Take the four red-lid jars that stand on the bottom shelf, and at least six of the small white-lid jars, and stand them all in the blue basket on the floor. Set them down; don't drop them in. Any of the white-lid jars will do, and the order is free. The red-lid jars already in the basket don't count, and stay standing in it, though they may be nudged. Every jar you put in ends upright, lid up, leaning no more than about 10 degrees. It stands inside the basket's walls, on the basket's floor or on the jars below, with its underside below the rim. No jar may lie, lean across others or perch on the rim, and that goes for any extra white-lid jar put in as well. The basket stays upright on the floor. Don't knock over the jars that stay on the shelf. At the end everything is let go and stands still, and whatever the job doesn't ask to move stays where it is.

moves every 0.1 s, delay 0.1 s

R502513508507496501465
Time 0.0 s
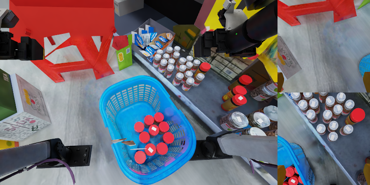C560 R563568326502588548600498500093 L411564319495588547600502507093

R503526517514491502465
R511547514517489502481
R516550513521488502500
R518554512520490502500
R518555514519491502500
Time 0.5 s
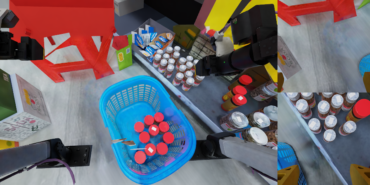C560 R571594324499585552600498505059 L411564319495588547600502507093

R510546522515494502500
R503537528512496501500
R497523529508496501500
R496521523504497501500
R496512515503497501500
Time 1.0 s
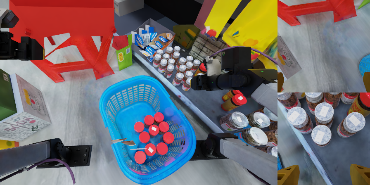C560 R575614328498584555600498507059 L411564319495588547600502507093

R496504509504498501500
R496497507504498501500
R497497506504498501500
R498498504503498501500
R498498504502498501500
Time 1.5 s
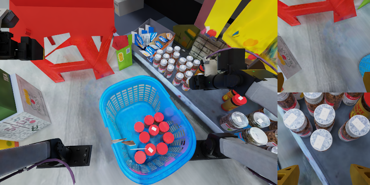C560 R575615330498583556600498507059 L411564319495588547600502507093

R497499502
R498499501
hold
hold
hold
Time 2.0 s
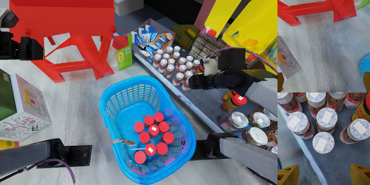C560 R574615331496582557600499509059 L411564319495588547600502507093

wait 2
R499506511503501500500
R498511521505501500500
R498518525504501500500
R499520524503501500500
R499518521
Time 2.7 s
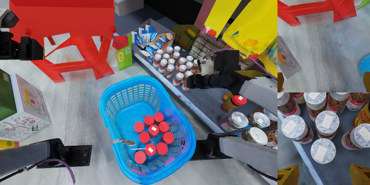C560 R574621336496582558600499509059 L411564319495588547600502507093

R498517519502501500500
R499516514501501500500
R499515510499501500500
R499509505
R499504503
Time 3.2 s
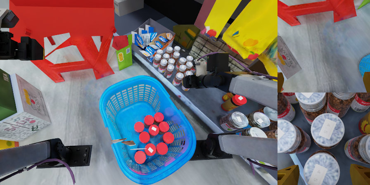C560 R573628340496582557600499509059 L411564319495588547600502507093

R499502502
R499502501
R499502501
R499503500
R499503500
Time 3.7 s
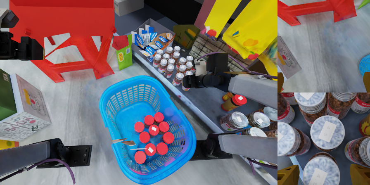C560 R573628340496582558600499510059 L411564319495588547600502507093

hold
hold
hold
hold
R501500500500501500460
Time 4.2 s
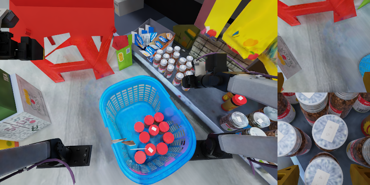C560 R573628340495582557600499509059 L411564319495588547600502507093

R501500500500501500460
R501501498499500500460
R501502496498500499467
R501495491497500499467
R502489486496500499467
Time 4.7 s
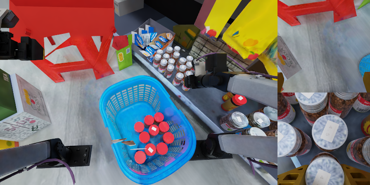C560 R573628340495582557600499509034 L411564319495588547600502507093

R502479487498500499490
R501470490501500500490
R501471497
R501475502504500500490
R500481503
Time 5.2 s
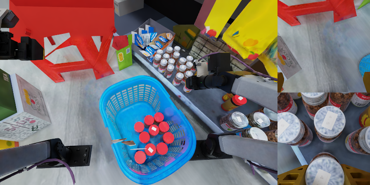C560 R573625337496583556600499509034 L411564319495588547600502507093

R500483503
R500483503
R500482504503500500490
R500484504503500500490
R500489503
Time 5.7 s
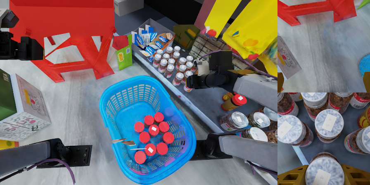C560 R573622337496582557600499509034 L411564319495588547600502507093

R501496501
hold
hold
hold
hold
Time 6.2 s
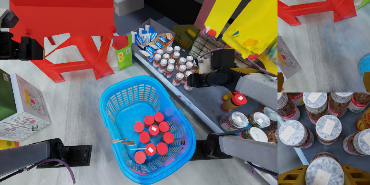C560 R573621337496582557600499509034 L411564319495588547600502507093

hold
R496493490497498500490
R492487478494496499490
R480476468494491499490
R470469462495486499490
R457462463496481500490
R449459466496479499490
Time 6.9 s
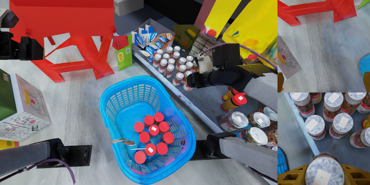C560 R564608329489583555598499522034 L411564319495588547600502507093

R443461472497477499490
R441464475498478499490
R437476476499478500490
R431486477500477500490
R429506479500476501490
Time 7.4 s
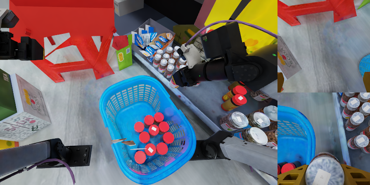C560 R535590319467579551583499556034 L411564319495588547600502507093

R430516483501475501490
R433533490504473503490
R433546494506470505490
R438564494505468504490
R441572492504466504490
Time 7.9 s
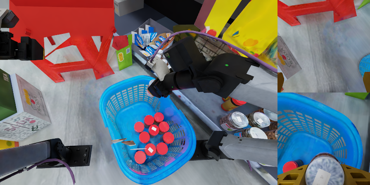C560 R512603312453580537559497581034 L411564319495588547600502507093

R445573492504467504490
R449572491504468505490
R453569499504473505490
R456567507503477505490
R467559510502483505490
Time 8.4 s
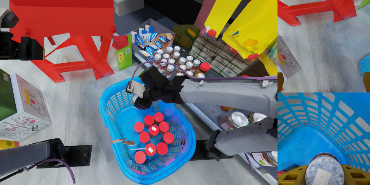C560 R497634311447582520531497595034 L411564319495588547600502507093

R475551509501488505490
R481535507502492506490
R484528505502495506490
R491525501500496505490
R496526497498496503490
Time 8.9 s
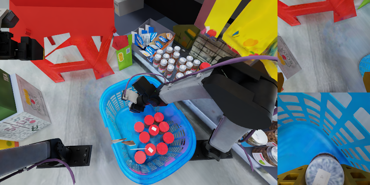C560 R492651313446583516524497597034 L411564319495588547600502507093

R498520495498496502490
R500515494498497501490
R500510495498497502490
R500510494498497502490
R501510494498497501490
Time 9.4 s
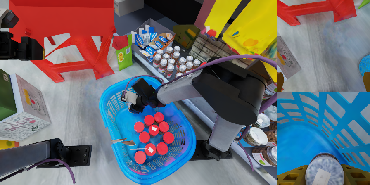C560 R491653313445582516523497597034 L411564319495588547600502507093

R502511493498497501490
R503510493497497500490
R504509494498498500490
R504507495
R504504497
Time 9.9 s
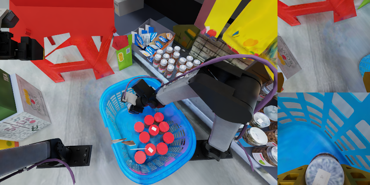C560 R491656312444582513521499598034 L411564319495588547600502507093

R502502499
hold
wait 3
R501502500
R500504501
R500504501500500500521
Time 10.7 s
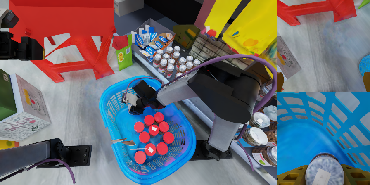C560 R491656312444582513521499598034 L411564319495588547600502507093

R501503500500500500521
R502502499499500499519
R505504496498500497500
R507491494497500496500
R509478493496501495500
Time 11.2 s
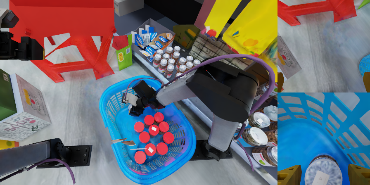C560 R491657312444582513521499598054 L411564319495588547600502507093

R512466493496504494500
R511454497497507496500
R521445497498516494500
R534443495497524490500
R543438502496532487500
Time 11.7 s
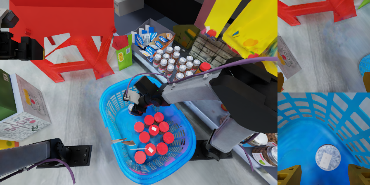C560 R497643310448584515529501596054 L411564319495588547600502507093

R548436509495537485500
R548436517494540485500
R548435521494541486500
R551441524494540487500
R553446524494538488500
